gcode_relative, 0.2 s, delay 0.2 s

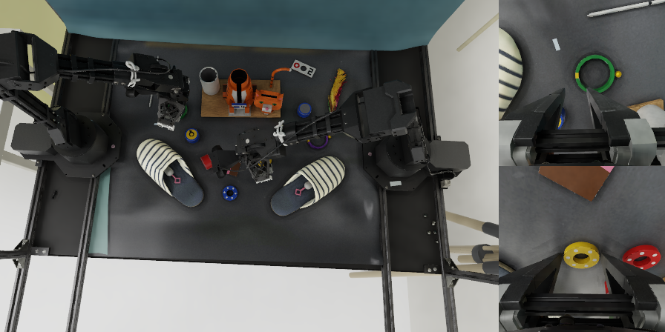R -25 -67 13, 7 -26 -96, 96 26 0, 49. L 99 207 69, 5 25 -97, 98 -21 0, 26. Camera -269 -23 943, 23 0 -97, 4 -100 1

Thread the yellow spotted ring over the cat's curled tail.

T1 G91 G1 X2.6 Y-3.3 Z13.1 A2.3 B0.4 C-0.1 S30.6
